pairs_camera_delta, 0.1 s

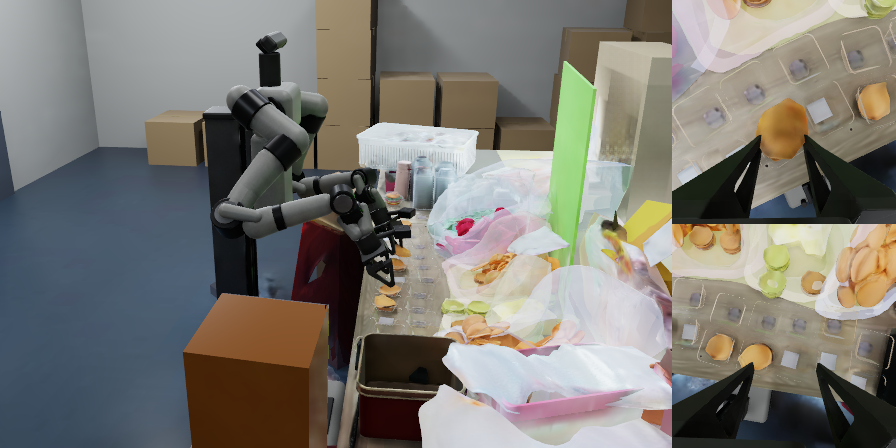R 136 135 1696, 50 81 31, 4 34 -94, 78. L 184 76 2021, 43 90 6, -49 29 -82, 49. Base. Camera 833, 0 -94 -34

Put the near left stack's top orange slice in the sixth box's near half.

R: position x=+0 y=+0 z=+0 rotation rx=-0.1 ry=+0.0 rz=+0.0 grip=+1 | L: position x=-2 y=+9 z=-22 rotation rx=+1.4 ry=+1.5 rz=+1.0 grip=-2 | base forward=+0 left=+0 turn_left=+0.0
